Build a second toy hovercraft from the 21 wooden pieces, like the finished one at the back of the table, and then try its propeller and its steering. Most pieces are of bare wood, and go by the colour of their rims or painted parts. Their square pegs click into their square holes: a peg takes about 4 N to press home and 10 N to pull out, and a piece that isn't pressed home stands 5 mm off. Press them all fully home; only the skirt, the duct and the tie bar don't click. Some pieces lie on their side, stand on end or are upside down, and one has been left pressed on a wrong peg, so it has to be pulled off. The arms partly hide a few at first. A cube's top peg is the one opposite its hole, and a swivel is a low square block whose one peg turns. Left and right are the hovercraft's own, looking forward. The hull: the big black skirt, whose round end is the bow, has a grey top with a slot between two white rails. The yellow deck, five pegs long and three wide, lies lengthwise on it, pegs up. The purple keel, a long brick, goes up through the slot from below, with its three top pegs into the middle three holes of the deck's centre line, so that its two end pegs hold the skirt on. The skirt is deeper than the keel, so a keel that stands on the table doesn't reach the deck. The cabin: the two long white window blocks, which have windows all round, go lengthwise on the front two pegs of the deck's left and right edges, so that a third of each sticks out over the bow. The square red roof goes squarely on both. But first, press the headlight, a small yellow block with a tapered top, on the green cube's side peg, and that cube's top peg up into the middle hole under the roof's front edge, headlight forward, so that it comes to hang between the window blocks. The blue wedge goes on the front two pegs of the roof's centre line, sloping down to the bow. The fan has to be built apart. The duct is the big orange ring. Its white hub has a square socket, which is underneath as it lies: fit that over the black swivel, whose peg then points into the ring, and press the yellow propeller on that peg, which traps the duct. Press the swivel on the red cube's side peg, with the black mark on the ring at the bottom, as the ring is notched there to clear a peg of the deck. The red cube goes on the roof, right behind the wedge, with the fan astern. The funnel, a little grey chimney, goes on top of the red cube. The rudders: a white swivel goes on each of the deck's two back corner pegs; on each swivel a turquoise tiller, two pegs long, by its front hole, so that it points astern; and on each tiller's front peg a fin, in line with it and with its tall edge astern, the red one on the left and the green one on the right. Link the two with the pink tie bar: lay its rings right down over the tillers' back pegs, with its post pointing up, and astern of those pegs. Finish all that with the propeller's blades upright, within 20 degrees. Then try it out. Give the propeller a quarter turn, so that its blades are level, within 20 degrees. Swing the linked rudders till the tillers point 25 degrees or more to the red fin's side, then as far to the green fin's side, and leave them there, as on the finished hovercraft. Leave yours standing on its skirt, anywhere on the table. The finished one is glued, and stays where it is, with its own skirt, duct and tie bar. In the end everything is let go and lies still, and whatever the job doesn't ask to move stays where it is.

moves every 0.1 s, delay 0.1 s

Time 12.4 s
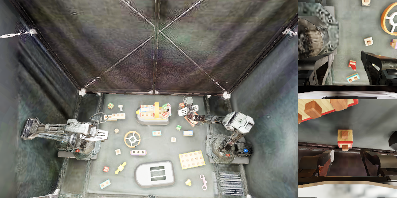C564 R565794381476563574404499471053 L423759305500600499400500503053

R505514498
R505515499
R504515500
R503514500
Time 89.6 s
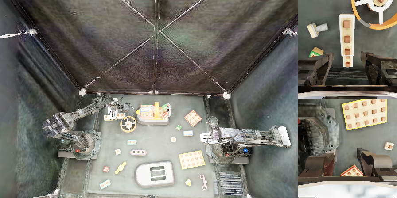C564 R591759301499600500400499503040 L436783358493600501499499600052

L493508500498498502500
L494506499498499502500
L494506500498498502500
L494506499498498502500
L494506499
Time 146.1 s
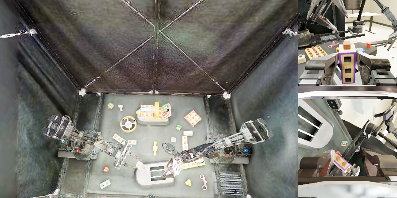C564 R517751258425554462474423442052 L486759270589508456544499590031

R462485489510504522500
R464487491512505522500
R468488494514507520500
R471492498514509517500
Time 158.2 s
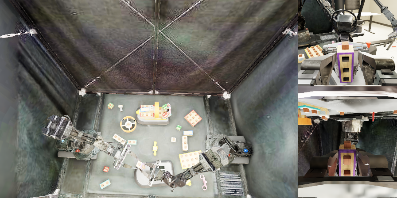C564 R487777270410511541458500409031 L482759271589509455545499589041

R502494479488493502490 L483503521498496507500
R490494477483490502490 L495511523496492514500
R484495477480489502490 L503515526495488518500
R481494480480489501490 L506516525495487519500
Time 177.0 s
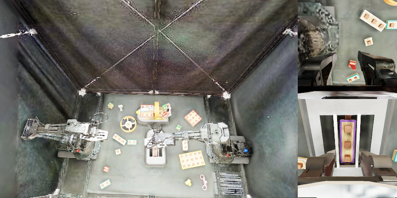C564 R511792302497600499400497502039 L423759305500600499400500503041

R501507503
R501504504
R501502505
R500502506
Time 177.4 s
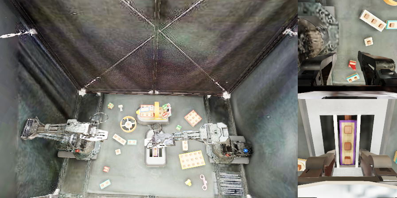C564 R512794303498600499400498502039 L423759305500600499400500503041

R501501506
R501502506
R500501505
R501502504
R501502505
R500500505
R501501504
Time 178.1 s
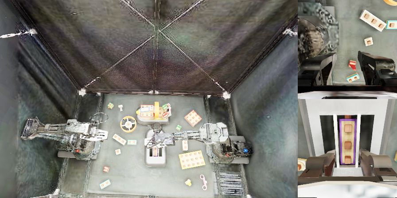C564 R512794303498600499400498503039 L423759305500600499400500503041

R500499502
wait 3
R498500501
R497501501
R496500501
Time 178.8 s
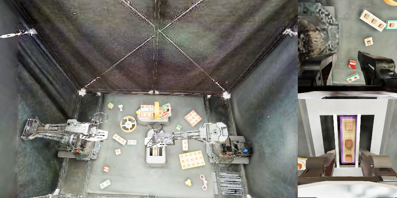C564 R512795304499600499400499503039 L423759305500600499400500503041

R495499502
R496499501
R497498501
R497497501
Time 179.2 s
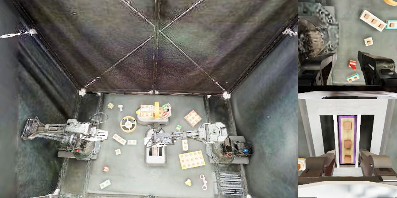C564 R511795304499600499400499503039 L423759305500600499400500503041

R497498500
R497498500
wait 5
R500500500
R501503500500501499490
R502504500
R502505500500500498490
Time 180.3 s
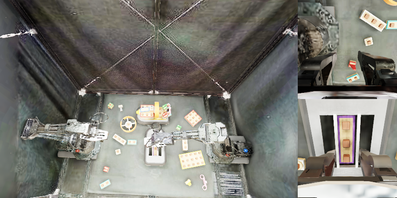C564 R511795304499600499400499503039 L423759305500600499400500503041

R502505500
R502505500
R501503499
R501503499
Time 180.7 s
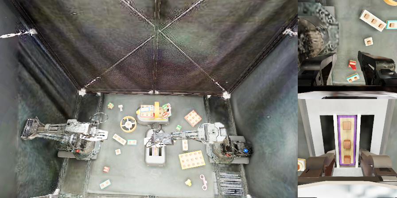C564 R511796304500600499400500503039 L423759305500600499400500503041

R502503499
R502503499
R502502500
R502501500
R502501499
R502502500
R502501500
R502501500
R502501499
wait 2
R501501500
R501502501
R501503500500500499490
R500502499
R500502500
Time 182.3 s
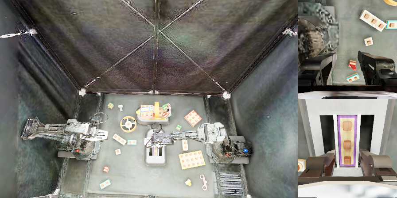C564 R512798304501600499400501503039 L423759305500600499400500503041

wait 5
R499500500
R499501501
R500502501
R500504500
R500503500
R501502500
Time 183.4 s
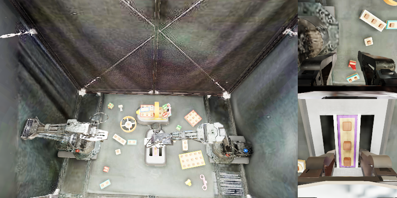C564 R512798304501600499400501503039 L423759305500600499400500503041

R501502500
hold
R501502500
R501502499
R501502500
R502502500
hold
R501502499
R501502500
R501502500
hold
R501502500
R501500500500500499514
R501498500500500499514
R501498500500500499513
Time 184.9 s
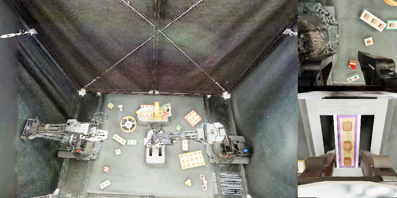C564 R512799304502600499400502503050 L423759305500600499400500503041

R499496500
R498496500
R498496500
R498497500
R498497500
R497496500
R498497500
R498497501
R499498501
R498497499
R499498500
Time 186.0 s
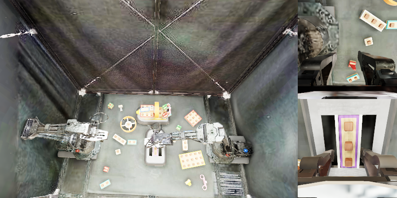C564 R512799304502600499400502503052 L423759305500600499400500503041

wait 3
R501481499
R503463497
R513464488500498501500
R523476480500497501500
R531487472500496500500
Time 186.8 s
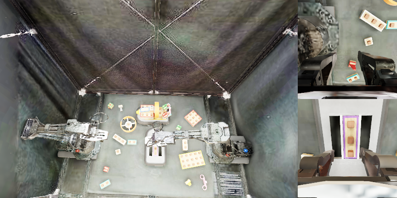C564 R515787303501600499400501503052 L423759305500600499400500503041

R536493470500495499500
R539498471500495499500
R539499473500495499500
R528502482500496499500
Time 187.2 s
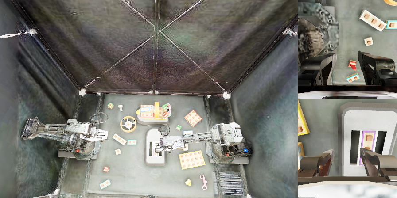C564 R527784294500600499400500499052 L423759305500600499400500503041

R529504484500497499500
R535505484500497498500
R542505480501495498500
R530506484501496498500
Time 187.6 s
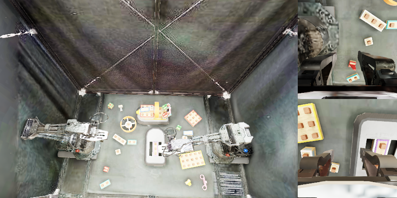C564 R537783289499600499400499496052 L423759305500600499400500503041

R531508487500496498500
R537509489500496498500
R544509486500496498500
R532509489501497498500
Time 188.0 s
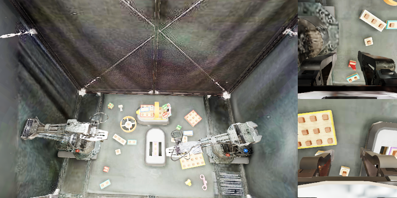C564 R548783286498600499400498493052 L423759305500600499400500503041

R532511491501496497500
R538513493501496497500
R545514491501495497500
R533513494501496497500
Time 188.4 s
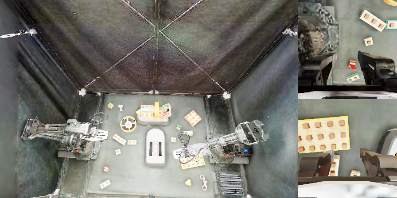C564 R558784283498600499401498490052 L423759305500600499400500503041

R533514495501497498500
R536516498501497497500
R538516497501496497500
R533515498501496497500
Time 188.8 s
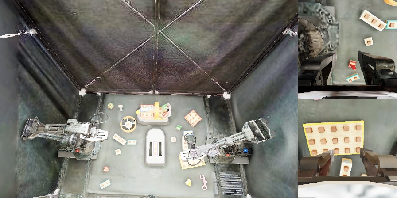C564 R568786282497600499401497487052 L423759305500600499400500503041

R524513499501497497500
R518516500501498496500
R515519501501498496500
R514520500501498496500
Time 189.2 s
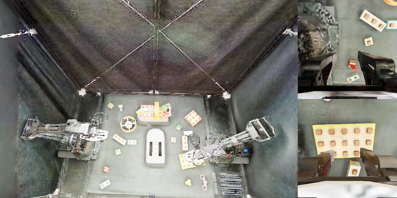C564 R573789282496600498401496485052 L423759305500600499400500503041

R513519500501498496500
R513518500501499496500
R513518501501499495500
R513518501502499495500
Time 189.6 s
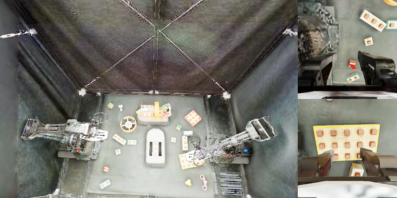C564 R574792282496600498401495485052 L423759305500600499400500503041

R513517501502498495500
R512514500502498496500
R511512501501498496500
R510510501501498496500
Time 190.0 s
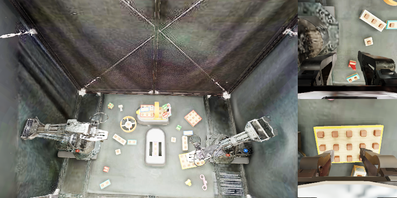C564 R575794282496600498401496485052 L423759305500600499400500503041

R509510502501499496500
R509509502502499496500
R509509502502499496500
R507507501501499496500
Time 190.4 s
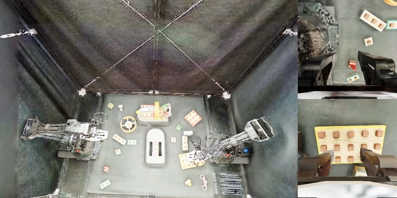C564 R576795282497600499401497484052 L423759305500600499400500503041

R505505500
R503502500
hold
hold
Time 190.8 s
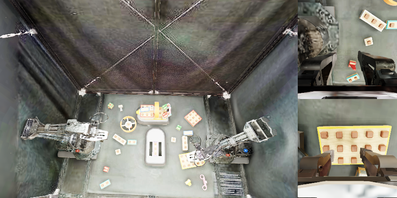C564 R577796283499600499401499484052 L423759305500600499400500503041

hold
R500503500
R501506500
R501508499
R500508500
R499508499
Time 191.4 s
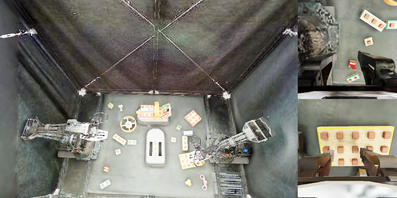C564 R578798283500600499401500483052 L423759305500600499400500503041

R499508500
R500508500
R500508500
R500506500
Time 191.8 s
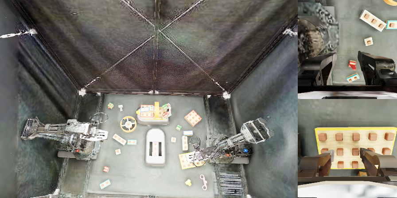C564 R578801282500600499401500483052 L423759305500600499400500503041

R499503500
hold
hold
hold
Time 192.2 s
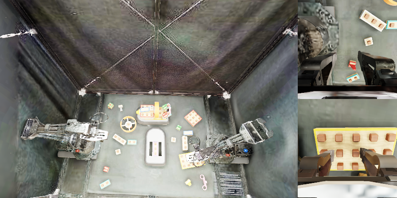C564 R578802282500600499401500483052 L423759305500600499400500503041

hold
R500500500500500500460
R500500500500500500460
R500500500500500500460
R500500500500500500460
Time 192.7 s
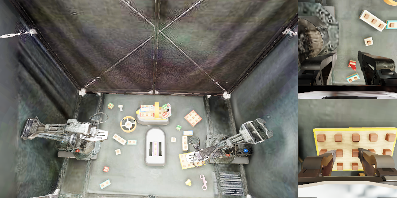C564 R578802282500600499401500483045 L423759305500600499400500503041

R500500500500500500460
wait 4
R500482500
R500463500
R485455499500493501490
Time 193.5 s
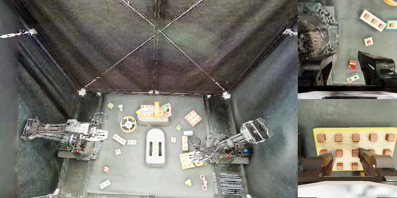C564 R579798283501600500401501483045 L423759305500600499400500503041

R471456498499486502490
R460465499499482503490
R456473502499482503490
R455480504499481502490
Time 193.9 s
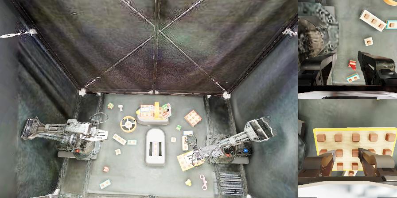C564 R570786282501600500407501462045 L423759305500600499400500503041

R455483505500481502490
R454485507499481502490
R454486508499481503490
R454486510499481503490
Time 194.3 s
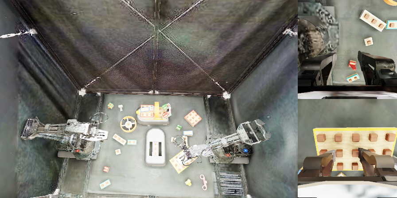C564 R556783283502600500421501439045 L423759305500600499400500503041

R455487511500481503490
R455487512500481503490
R455487514500481503490
R456488517499481503490
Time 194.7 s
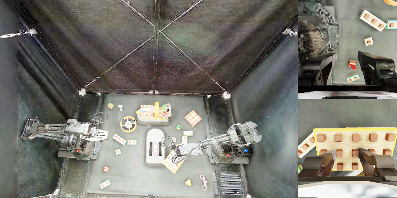C564 R542781286502600500439501421045 L423759305500600499400500503041

R456489518499481504490
R456490520499481504490
R457491520500481504490
R459491522500481503490
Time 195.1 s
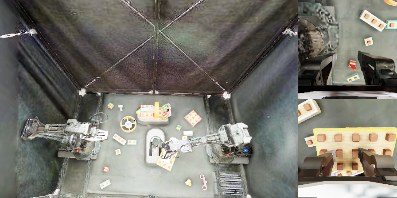C564 R529781291502600499462500407045 L423759305500600499400500503041

R460490523500480504490
R463491524500482504490
R468492522500485504490
R472492519500488504490
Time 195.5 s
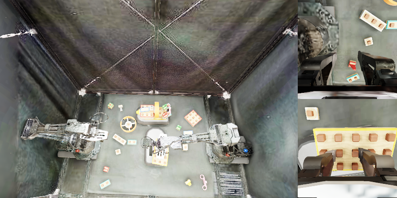C564 R518782298502600499486500401045 L423759305500600499400500503041

R481490512500493504490
R486493509500497504490
R488497507500498504490
R488498507500498504490
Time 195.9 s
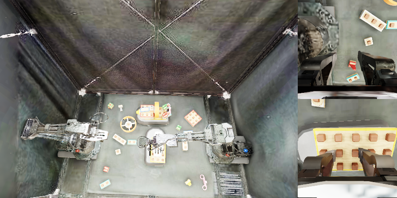C564 R515784300502600499493500400045 L423759305500600499400500503041

R489497507500499504490
R489496507500499505490
R489495507500499505490
R490495506500499505490
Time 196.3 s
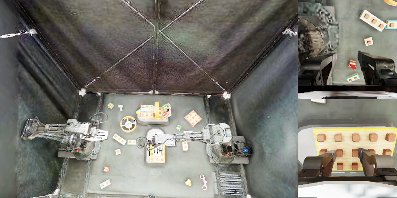C564 R513787301502600499496500400045 L423759305500600499400500503041

R492493506500500504490
R493491506500500503490
R493490507500501503490
R494491508500501503490
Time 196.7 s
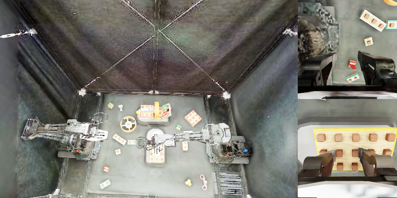C564 R513787301501600499497500400045 L423759305500600499400500503041

R495491507500501503490
R494491507500501503490
R494491507500501503490
R494491507500501503490
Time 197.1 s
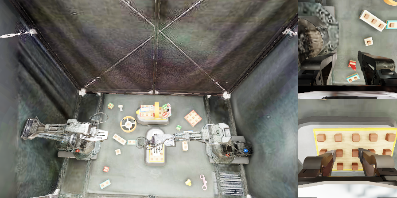C564 R513787301501600499498499400045 L423759305500600499400500503041

R495490507500501503490
R495490506500502503490
R494491504500501503490
R496492501
R497494500
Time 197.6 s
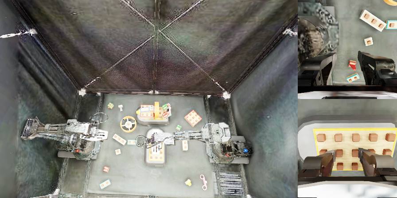C564 R512786303500600499496500400045 L423759305500600499400500503041

R498494499
R499496499
R499496499
R499497500
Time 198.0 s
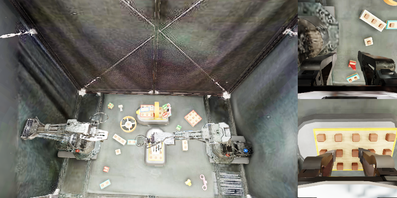C564 R511786303499600499496499400045 L423759305500600499400500503041

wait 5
R500501499
R500502500
R499503500
R499504500
R499504500
R500503500
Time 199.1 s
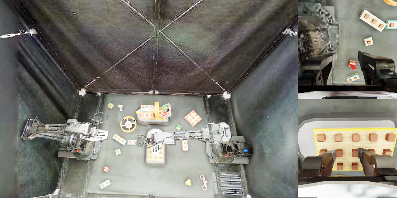C564 R511785303498600499496499400045 L423759305500600499400500503041

R500503500
R500503500
R500503500
R500503500
R500503500
R501503500
R501503500
R501503500
R501502500
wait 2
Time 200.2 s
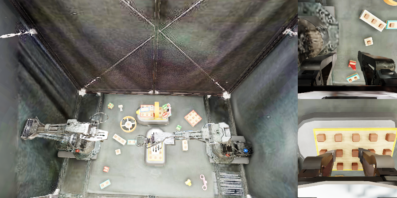C564 R511786303499600499496499400045 L423759305500600499400500503041

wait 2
R501502500
R502506499500501499490
R502506499
R503507499500500498490
R503506499
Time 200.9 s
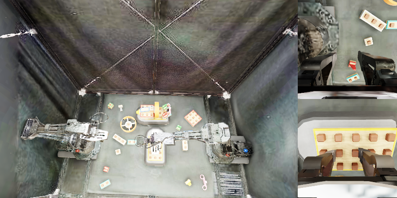C564 R510787303499600499496499400045 L423759305500600499400500503041

R504507499500500497490
R504506499
R503505499
R503505499
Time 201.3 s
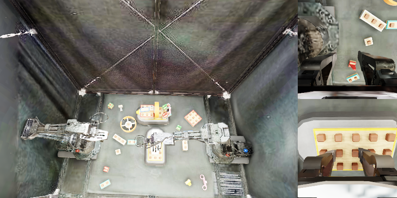C564 R510787303499600499496499400045 L423759305500600499400500503041

R504506499
R504506499
R503506499
R504505499
R503506499
R503505499
R504506499
R503506499
R504506499
R505508499
R504509499
R504509499
R504508499
R504508499
R504508499
R504508499
R504508499
R504509499
R505509499
R504508499
R504508499500499498490
R504508499500497498490
R505509499500501497490
R505508499500504498490
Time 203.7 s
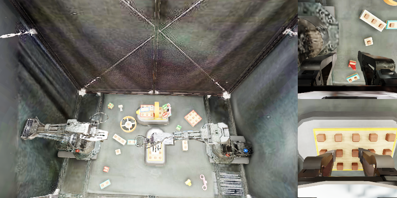C564 R510787303499600499497499400045 L423759305500600499400500503041

R505508499500503498490
R505508499500500497490
R505508499
R505508499
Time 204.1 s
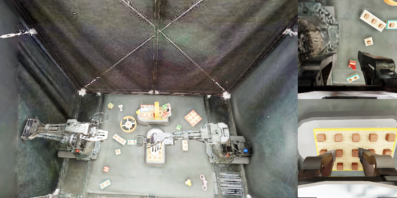C564 R510787303499600499495499400045 L423759305500600499400500503041

R505508499
R505508499
R505508499
R505508499
R505508499
R505508499
R505508499
R505508499
R505508499
R504504499500499499490
R503499499
R503497499500499500490
R503496499
R503496499
R503496499
R502496499
R502496499
R501496499
